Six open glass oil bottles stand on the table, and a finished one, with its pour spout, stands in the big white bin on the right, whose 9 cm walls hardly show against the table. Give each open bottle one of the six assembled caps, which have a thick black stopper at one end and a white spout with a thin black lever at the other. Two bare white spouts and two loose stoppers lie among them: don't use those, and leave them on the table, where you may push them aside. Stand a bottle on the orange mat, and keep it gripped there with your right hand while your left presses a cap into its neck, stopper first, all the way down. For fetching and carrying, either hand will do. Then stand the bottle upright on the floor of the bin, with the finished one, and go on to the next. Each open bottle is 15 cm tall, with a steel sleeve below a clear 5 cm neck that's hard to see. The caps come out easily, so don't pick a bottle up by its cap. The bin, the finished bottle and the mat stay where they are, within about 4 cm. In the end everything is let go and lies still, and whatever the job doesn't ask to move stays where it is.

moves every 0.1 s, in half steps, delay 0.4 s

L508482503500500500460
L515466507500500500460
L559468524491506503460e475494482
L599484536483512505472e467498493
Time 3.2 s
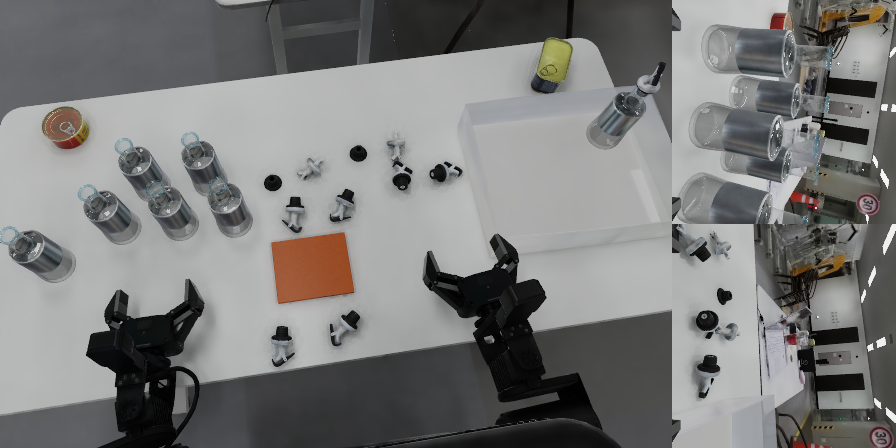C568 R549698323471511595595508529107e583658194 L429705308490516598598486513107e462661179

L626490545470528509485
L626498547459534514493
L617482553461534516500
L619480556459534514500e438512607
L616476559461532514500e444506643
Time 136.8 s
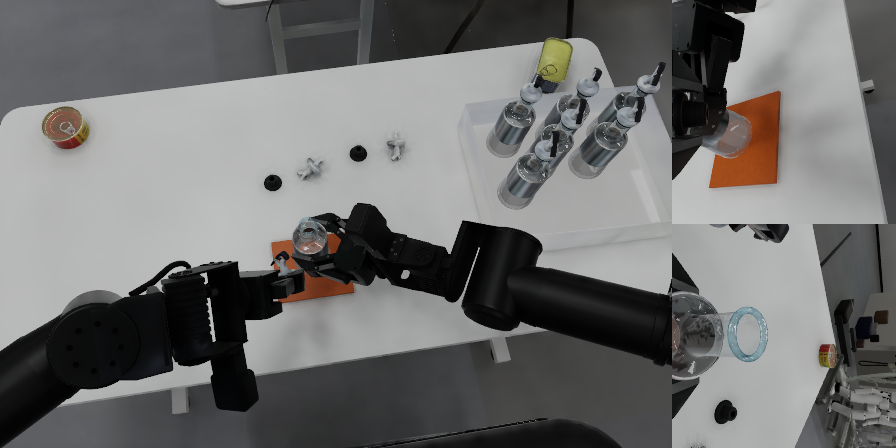C568 R488700320416542534537500593058e604639265 L485685302544575549410541518034e398624222

L511476518550528504490
L511478518548528504490
L511474532542524505490
L513468543534520503490
L520484540520512501490
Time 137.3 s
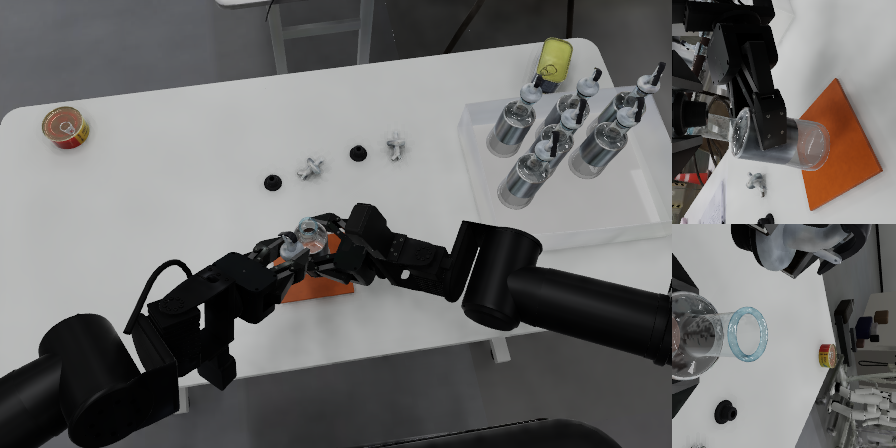C568 R488700320416542534537500593058e604639265 L487676309557548567419517557034e396623218

L519508533506502499490e523532518
L516512515e517524509
L510506504
L502502498
L504502499
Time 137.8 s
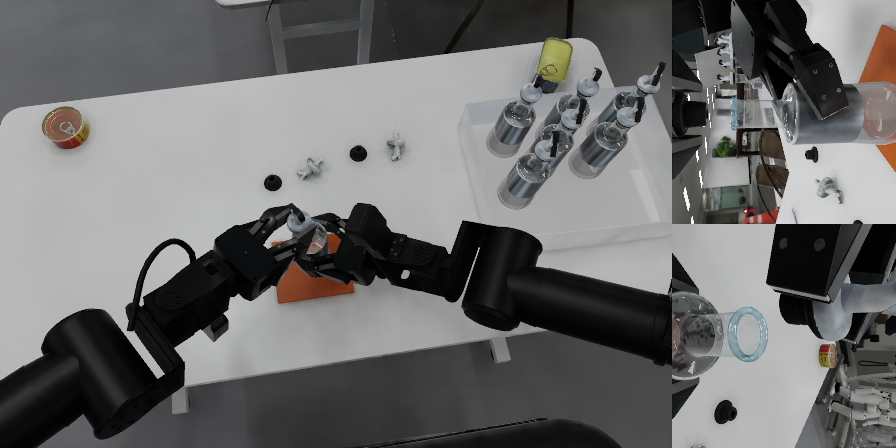C568 R488700320416542534537500593058e604639265 L490672318565533568428499569034e398625219

L505502497
L505502497
L502500498
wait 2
L502506498
L502512498
L500514500
L498514500
L500516500
L500514500
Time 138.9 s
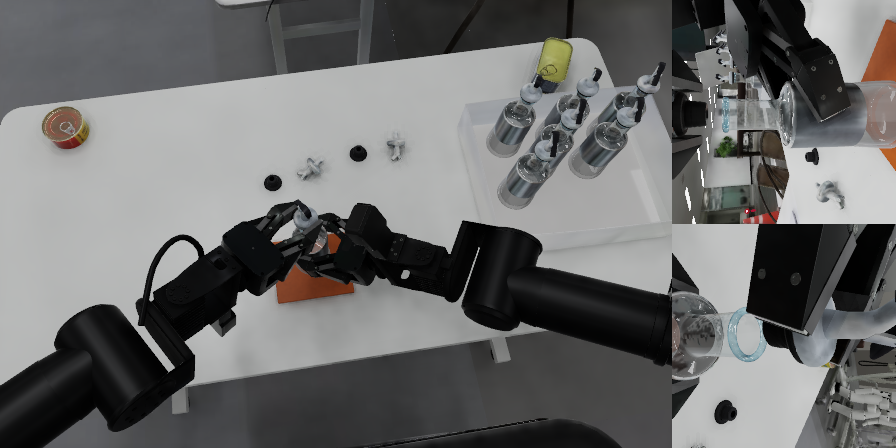C568 R488700320416542534537500593058e604639265 L491673319566532568428500569034e400628220

L500512500
L498514500
L498514500
L498514500
L498518498
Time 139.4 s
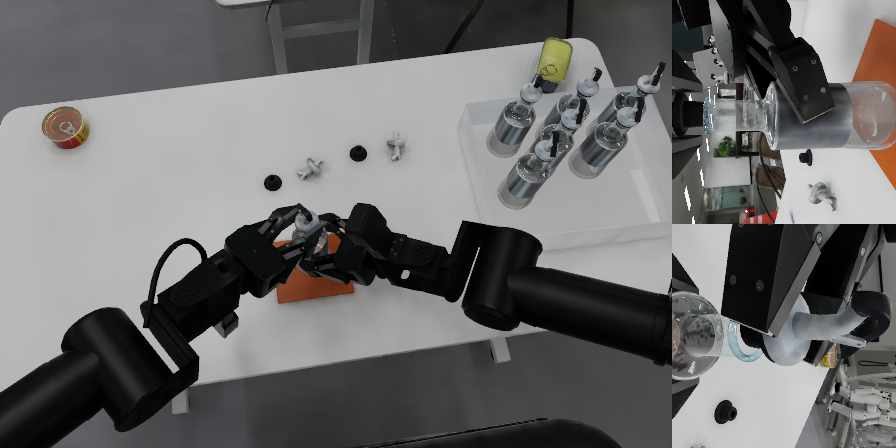C568 R488700320416542534537500593058e604639265 L492676319566532568428500569034e401629220

L498514498
L498516498
L498518498
L498516498
L498522498
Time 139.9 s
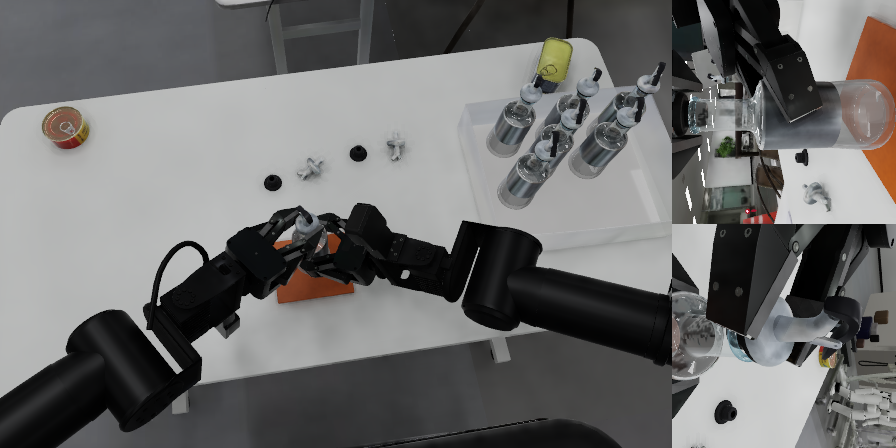C568 R488700320416542534537500593058e604639265 L492678319566532568428499569034e402631220

L497528495
L495528493
L500500500500500500490
hold
hold
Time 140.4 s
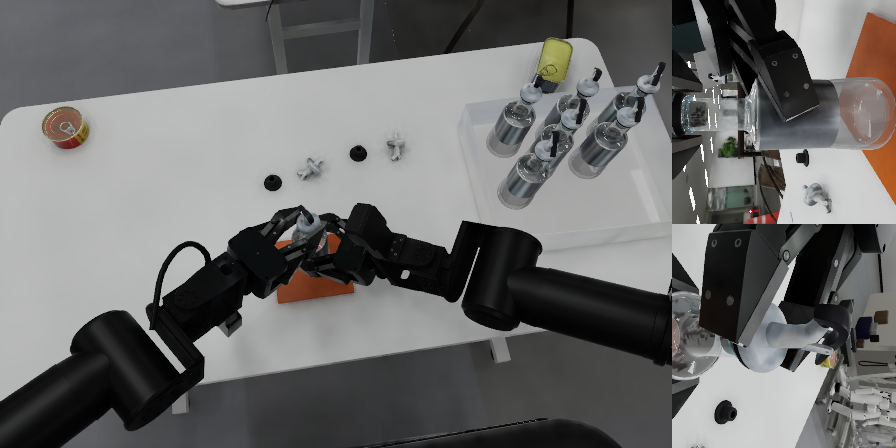C568 R488700320416542534537500593058e604639265 L492679320566530569428499570034e403632220

hold
L498502500500500500519
L498502500500500500519
L500502500500500500516
L498500502500500500505
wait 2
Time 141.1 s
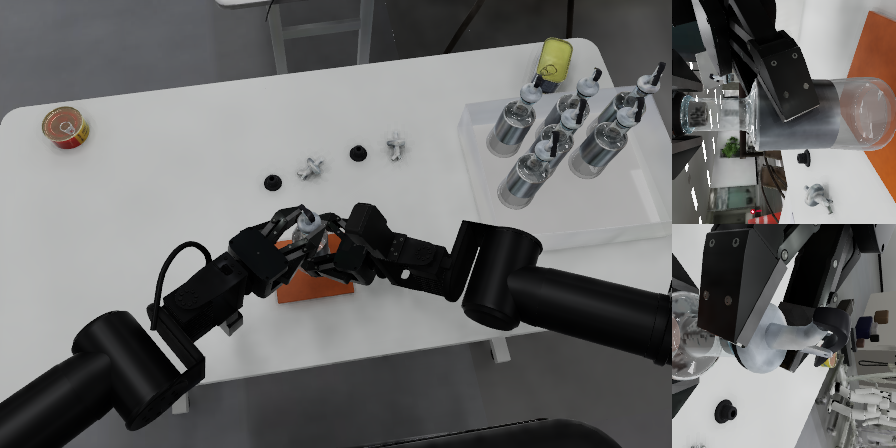C568 R488700320416542534537500593058e604639265 L492679320566530569428499570046e403632220

hold
R511480506 L491496490
R522458514 L483492481
R559436534502506502490 L464486462
R588426545502510502490 L450478447
R615436543502520500490 L445476442
R622440536504528501490 L448472443
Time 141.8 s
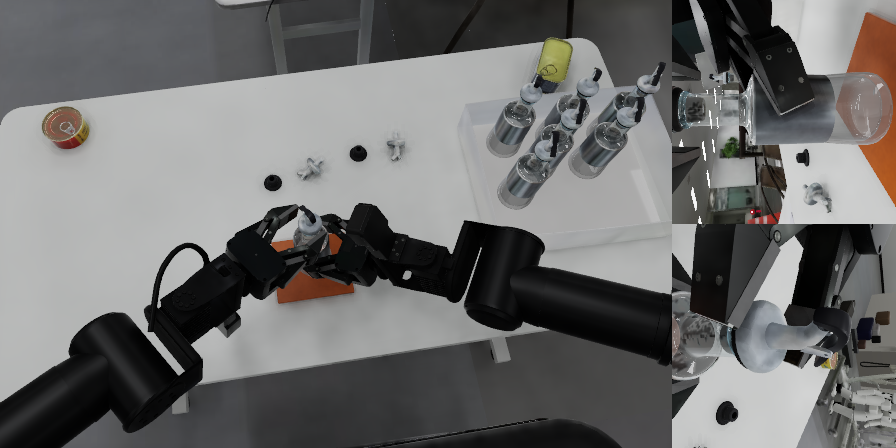C568 R490697320416543533537501593058e608636264 L490679318566530569428499570051e401629218

R630452523502534500490 L461480455
R633460516500536500490 L471488467
R634466510500538500490e569450434 L489494482
R636470508500538500490e561448435 L497498493
R637476504500538500490
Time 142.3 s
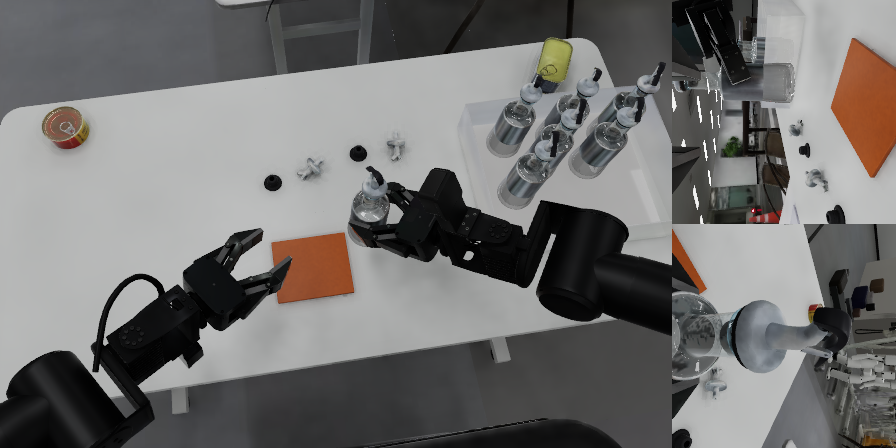C568 R517682329424542550555500584058e626624257 L478672306566529569428499570051e393620209

R639480504500538500490
R637484504500538500490
R639488506500540498490
R638494512500538498490
R637502518500538500490
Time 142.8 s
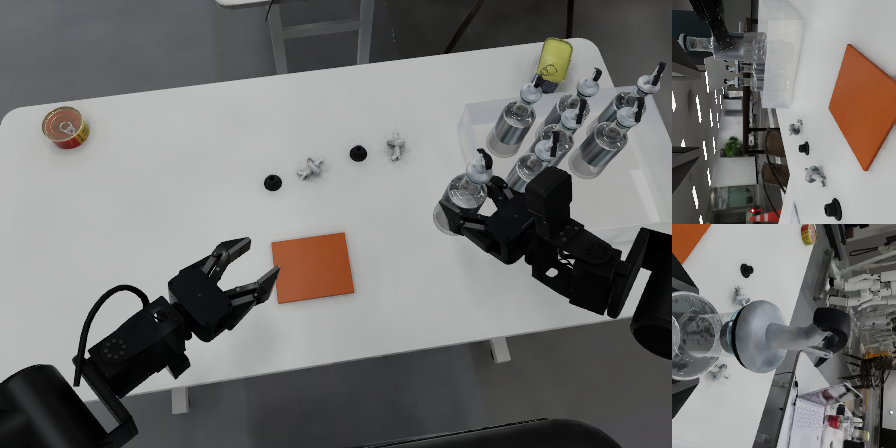C568 R552675331445542572580501560058e641610244 L476672304566530569428499570051e391616206

R636516536500538498490
R628528549500536498490
R606544570500528500490
R588560583500522500490
R558576576502512500490
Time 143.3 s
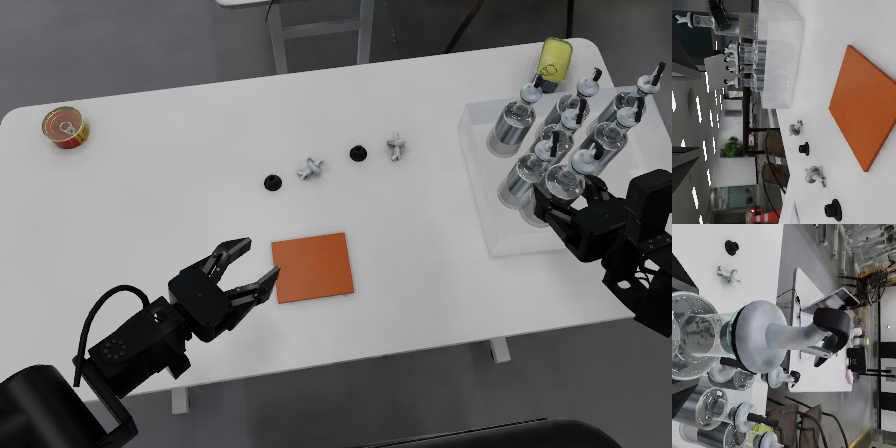C568 R587675336473542587596501529058e645601238 L476672304566530569428499570051e391616206

R539588561
R517582533e462582510
R510564514e469562501
R508532503
R506508501
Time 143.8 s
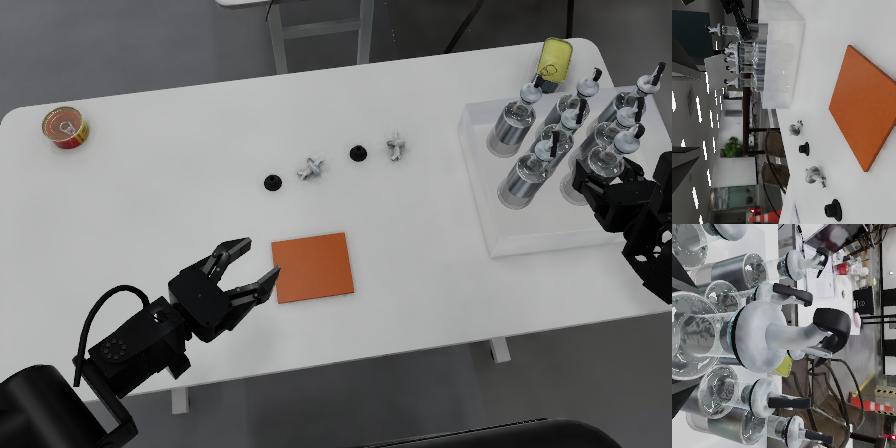C568 R606692352487542590599501514058e641612241 L476672304566530569428499570051e391616206

R504502501
R504502501
R504502501
R504502501
hold
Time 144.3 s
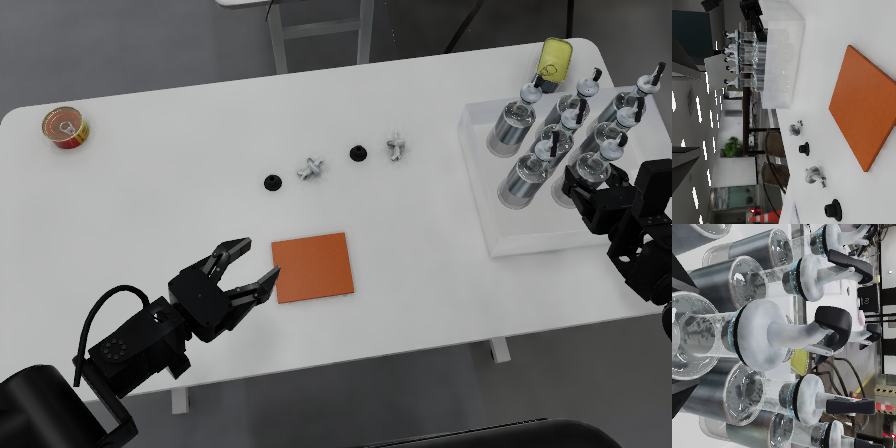C568 R607700354487541590599501514058e636622242 L476672304566530569428499570051e391616206

hold
hold
hold
R500502498500502498519
R500500498500502498519
R498500500500500500517
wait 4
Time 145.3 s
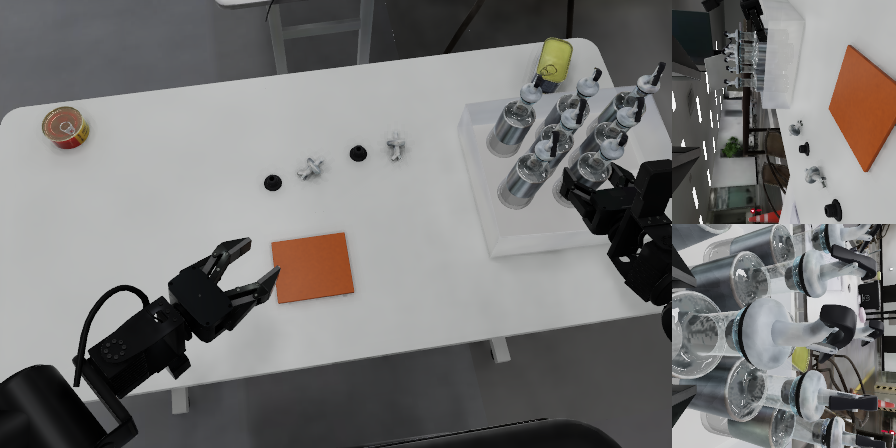C568 R607700354488541590599500513076e636622242 L476672304566530569428499570051e391616206

R502484490
R504468478
R510442453
R509420433
R511416423
R509422418
R506444436
